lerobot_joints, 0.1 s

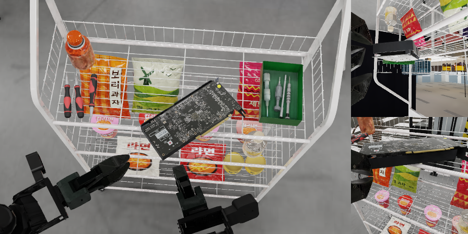R joints -14 -26 81 -113 -108 -59 -37, 393 26 32, 73 30 -61, -56 -24 -79, 3. L joints -9 63 -59 -93 128 15 -35, 396 150 66, 59 -80 -11, 7 -8 99, 51. Camera 138 14 1090, 35 3 -94, 8 -100 0
{"right_j1.pos": -14.3, "right_j2.pos": -26.2, "right_j3.pos": 80.6, "right_j4.pos": -113.4, "right_j5.pos": -108.3, "right_j6.pos": -58.7, "right_j7.pos": -37.4, "right_grip.pos": 3, "left_j1.pos": -9.1, "left_j2.pos": 62.7, "left_j3.pos": -58.7, "left_j4.pos": -93.2, "left_j5.pos": 128.2, "left_j6.pos": 14.6, "left_j7.pos": -34.9, "left_grip.pos": 55}

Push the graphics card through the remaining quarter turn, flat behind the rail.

{"right_j1.pos": -14.8, "right_j2.pos": -25.4, "right_j3.pos": 80.4, "right_j4.pos": -112.5, "right_j5.pos": -108.8, "right_j6.pos": -58.3, "right_j7.pos": -37.5, "right_grip.pos": 3, "left_j1.pos": -9.1, "left_j2.pos": 62.6, "left_j3.pos": -58.7, "left_j4.pos": -93.2, "left_j5.pos": 128.2, "left_j6.pos": 14.6, "left_j7.pos": -34.9, "left_grip.pos": 57}
